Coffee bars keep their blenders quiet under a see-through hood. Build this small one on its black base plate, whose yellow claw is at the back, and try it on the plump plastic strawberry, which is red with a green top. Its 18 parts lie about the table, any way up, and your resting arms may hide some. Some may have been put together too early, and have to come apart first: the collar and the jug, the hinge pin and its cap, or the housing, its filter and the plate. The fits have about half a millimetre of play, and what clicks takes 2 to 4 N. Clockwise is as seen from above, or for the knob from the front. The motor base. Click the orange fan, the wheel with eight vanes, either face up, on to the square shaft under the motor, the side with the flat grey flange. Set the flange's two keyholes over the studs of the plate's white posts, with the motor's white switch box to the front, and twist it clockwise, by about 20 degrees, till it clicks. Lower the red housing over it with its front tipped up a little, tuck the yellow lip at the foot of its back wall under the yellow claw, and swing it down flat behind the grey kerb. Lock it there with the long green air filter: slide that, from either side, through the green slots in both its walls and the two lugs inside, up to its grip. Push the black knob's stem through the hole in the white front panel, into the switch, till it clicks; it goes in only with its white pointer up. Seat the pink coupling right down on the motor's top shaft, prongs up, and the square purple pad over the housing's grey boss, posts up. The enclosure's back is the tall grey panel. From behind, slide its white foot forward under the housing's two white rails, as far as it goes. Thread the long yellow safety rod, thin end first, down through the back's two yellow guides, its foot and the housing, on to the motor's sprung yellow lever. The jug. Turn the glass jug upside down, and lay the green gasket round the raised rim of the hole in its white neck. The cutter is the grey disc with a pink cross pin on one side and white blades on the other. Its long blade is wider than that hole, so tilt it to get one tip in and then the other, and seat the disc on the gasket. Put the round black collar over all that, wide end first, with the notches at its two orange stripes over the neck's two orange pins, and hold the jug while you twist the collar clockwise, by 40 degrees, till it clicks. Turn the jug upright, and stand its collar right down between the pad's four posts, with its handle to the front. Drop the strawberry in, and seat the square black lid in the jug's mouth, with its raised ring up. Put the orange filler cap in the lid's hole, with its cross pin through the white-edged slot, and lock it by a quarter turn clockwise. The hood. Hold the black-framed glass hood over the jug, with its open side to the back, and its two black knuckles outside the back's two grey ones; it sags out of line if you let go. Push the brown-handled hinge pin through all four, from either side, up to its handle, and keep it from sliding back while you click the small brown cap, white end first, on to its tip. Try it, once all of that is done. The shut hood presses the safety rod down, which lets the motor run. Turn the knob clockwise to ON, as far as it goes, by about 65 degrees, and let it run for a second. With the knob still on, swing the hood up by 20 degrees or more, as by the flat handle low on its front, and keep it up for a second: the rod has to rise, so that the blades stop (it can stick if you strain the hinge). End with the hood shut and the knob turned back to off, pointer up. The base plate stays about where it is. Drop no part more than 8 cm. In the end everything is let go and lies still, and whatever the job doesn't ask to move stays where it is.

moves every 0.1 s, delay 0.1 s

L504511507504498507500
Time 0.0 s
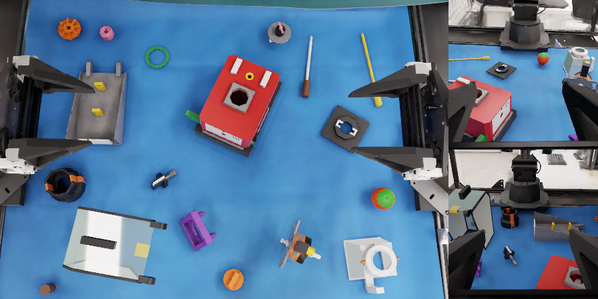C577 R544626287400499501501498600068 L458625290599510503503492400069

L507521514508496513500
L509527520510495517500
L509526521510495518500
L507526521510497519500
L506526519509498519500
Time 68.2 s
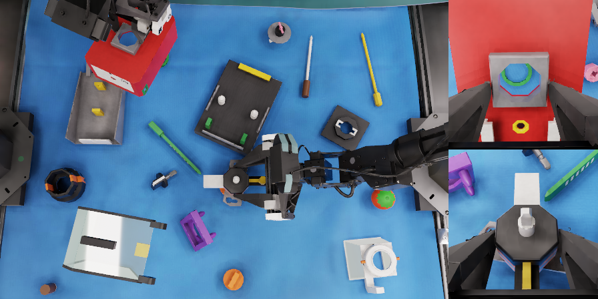C577 R509687276413550499499501600048 L462657337495599485408501540046

R493495499
R494495499
R495495499
R495495499
R496496499
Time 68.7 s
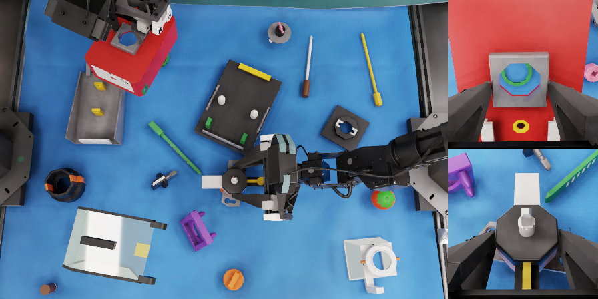C577 R508687276413550499499501600048 L462657337495599485408501540046

R497498499
hold
hold
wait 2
R500501500499499501490
R500504500
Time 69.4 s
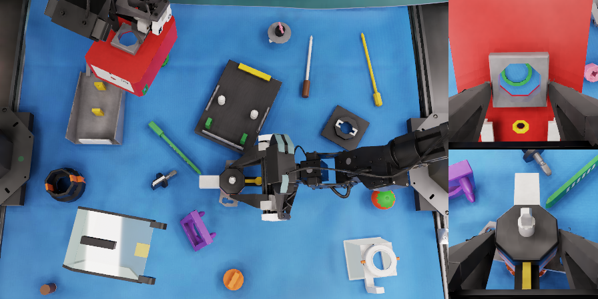C577 R507686275413549498499502600048 L462657337495599485408501540046

R500503501
R501502502
R501501502
R501501503
R501501503
R501501502
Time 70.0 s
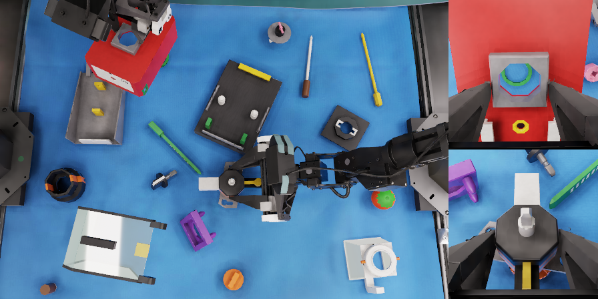C577 R506686275412548497498502600048 L462657337495599485408501540046

R501501502
R501502501
R501503500
R501504500
R501504500
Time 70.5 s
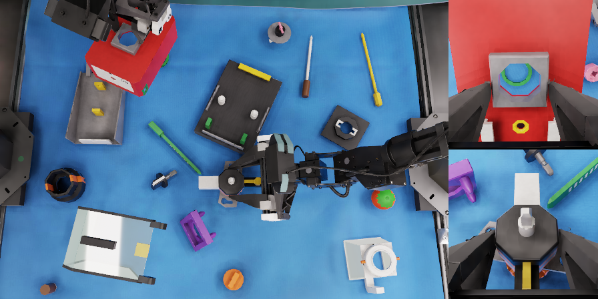C577 R506687275412548497498503600048 L462657337495599485408501540046

R501504500
R501504500
R502505500
R501505500
R501506500
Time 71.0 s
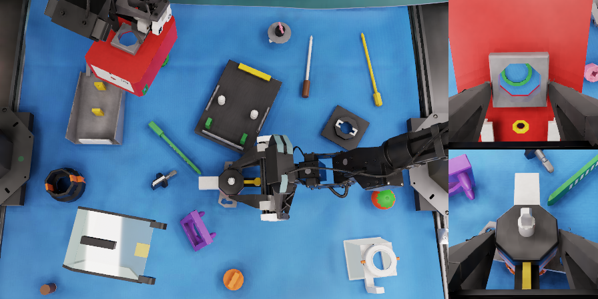C577 R506688275412548497498503600048 L462657337495599485408501540046

R501506500
R501506500
R501506501
R502506500
R502506500
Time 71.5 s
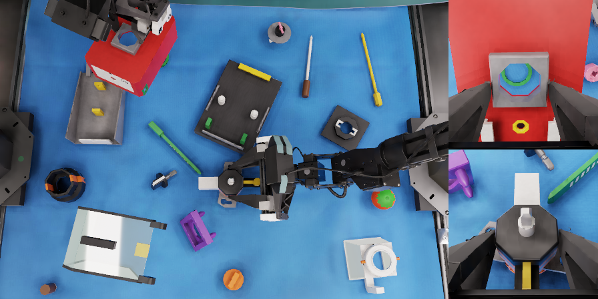C577 R506690275412547497498503600048 L462657337495599485408501540046

R502504500
R502504500
R502504500
R502504500
R502504500
R502503500
R500500500500500500490
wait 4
R500501500
R500502500
hold
hold
R500505500
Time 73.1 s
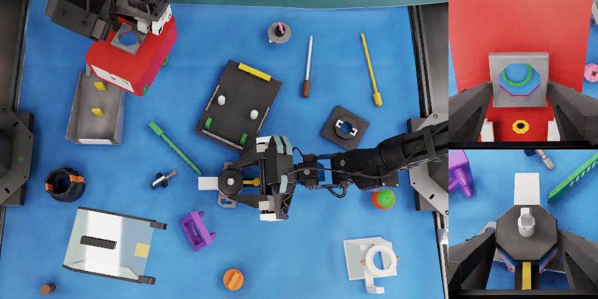C577 R506690275412547497498503600048 L462657337495599485408501540046

R500505500
R501505500
R501505500
R502505500
R502505500
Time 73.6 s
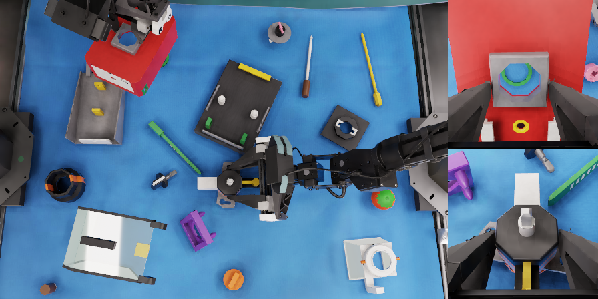C577 R506690275411545497498503600048 L462657337495599485408501540046

R502505500
R502505500
R500500500500500500490
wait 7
R498485499500497503490
R495470497501494505490
R494464492501488510490
R492461489500484515490
R495466486499481515490
R500471482498480514490
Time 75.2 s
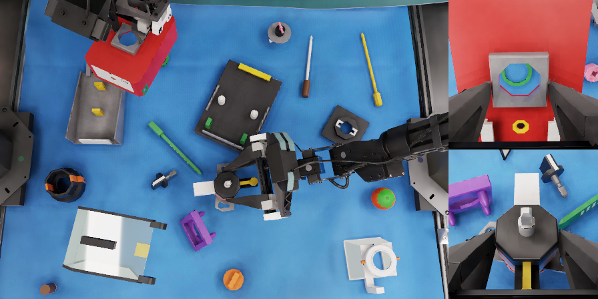C577 R504683273409538484483502599048 L462657337495599485408501540046

R505473479497479512490
R510476477496478511490
R516480477496477509490
R520484478495477507490
R523487480494477504490
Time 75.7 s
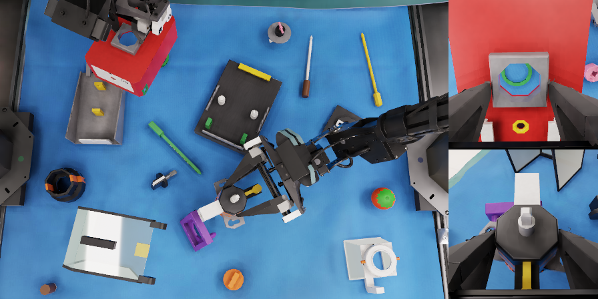C577 R507676264415525454453503588048 L462657337495599485408501540046

R525489480494477503490
R521489485495477503490
R515488489495477503490
R503484499496478506490
R494482507497478508490
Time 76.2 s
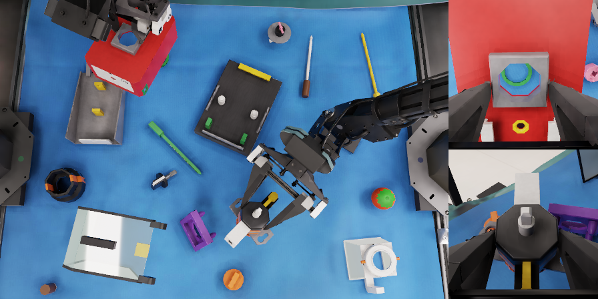C577 R516673258436519426426508566048 L462657337495599485408501540046

R484483519499479509490
R479484527501480510490
R484487522501486508490
R488491525503487506490
R489493529505485505490
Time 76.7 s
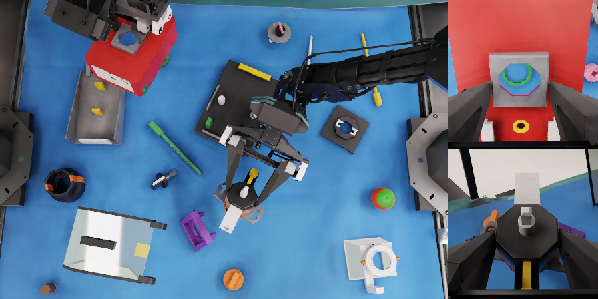C577 R510670267458515411410501543048 L462657337495599485408501540046

R489493530504487505490
R491495536505489504490
R494498537507489503490
R496499540508488502490
R497495527505492502490
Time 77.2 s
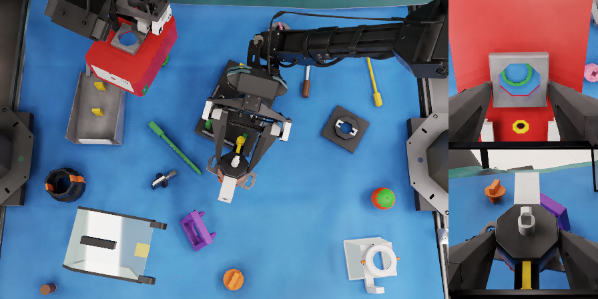C577 R507672281475523406403496524048 L462657337495599485408501540046

R499496528505493501490
R500498531507493500490
R501500537509492499490
R500498530506495500490
R501496528506496500490
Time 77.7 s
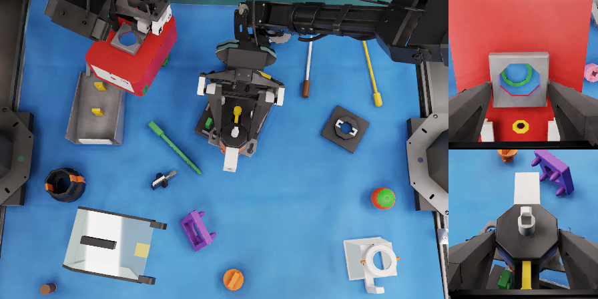C577 R508675296487534407401498513048 L462657337495599485408501540046

R501496526506496499490
R501496525506496499490
R501495523505497500490
R501494519504497500490
R500492514503498500490
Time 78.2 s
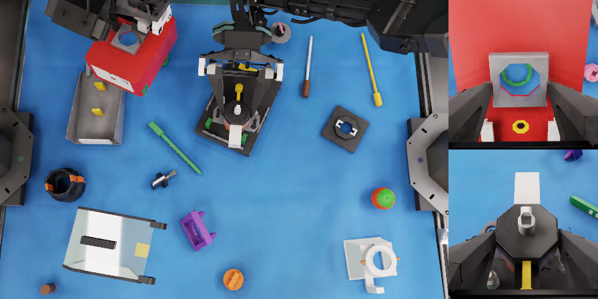C577 R510678307494542410400502507048 L462657337495599485408501540046

R499492511503498501490
R499491509502498502490
R499491509502499502490
R499491509502499501490
R499491509
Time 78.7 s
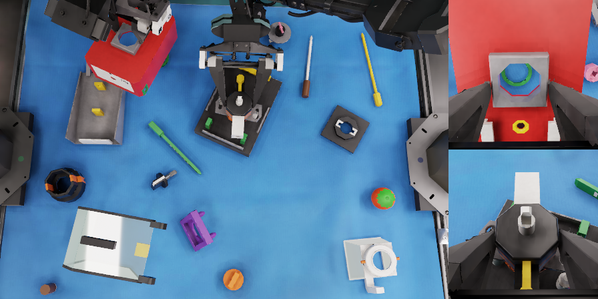C577 R511679312497546411400504505048 L462657337495599485408501540046

R499490508
R498490504
R497490502
R497489500
R497489500
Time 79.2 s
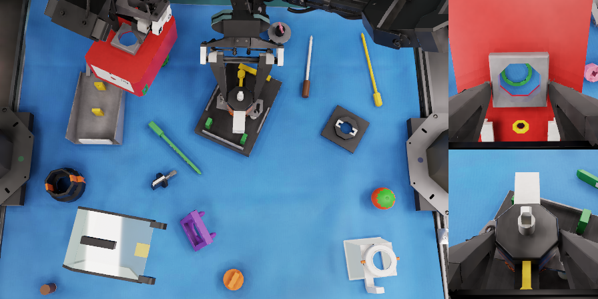C577 R512680314498547412400505505048 L462657337495599485408501540046

R497489500
R497488500
R497490500
R498491500
R498493500
R498494500
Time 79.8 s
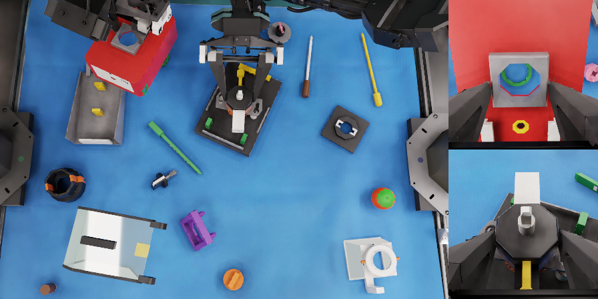C577 R511679314498546411400504505048 L462657337495599485408501540046

R499495500
R499496500
R500498500
hold
hold
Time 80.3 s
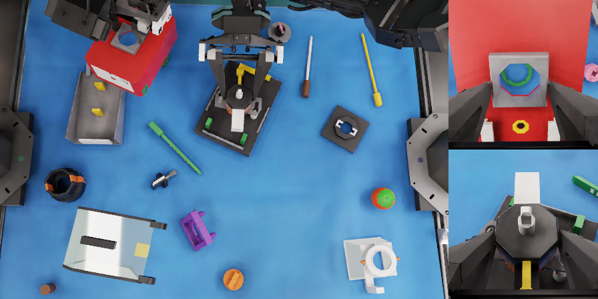C577 R511677314497547412400503505048 L462657337495599485408501540046

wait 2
R501503500501500500490
R501506500
R501509501502499500490
R501508500
R501507500
R501507500
R501506499
